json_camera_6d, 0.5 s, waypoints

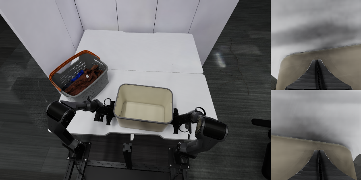R 225 222 993, -47 33 82, -12 89 -43, 0. L -128 182 1016, 48 43 76, 15 -90 42, 0. Camera 987, 1 -57 -82
{"right": {"position": [0.225, 0.222, 0.993], "rotation": [0.872, 0.304, 0.383, -0.123, 0.895, -0.430], "gripper": 0.000}, "left": {"position": [-0.128, 0.182, 1.016], "rotation": [-0.865, 0.087, 0.494, 0.147, -0.897, 0.416], "gripper": 0.000}}

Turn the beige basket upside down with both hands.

{"right": {"position": [0.211, 0.221, 0.988], "rotation": [0.858, 0.317, 0.404, -0.124, 0.892, -0.436], "gripper": 0.000}, "left": {"position": [-0.116, 0.183, 1.012], "rotation": [-0.860, 0.102, 0.500, 0.144, -0.891, 0.430], "gripper": 0.000}}
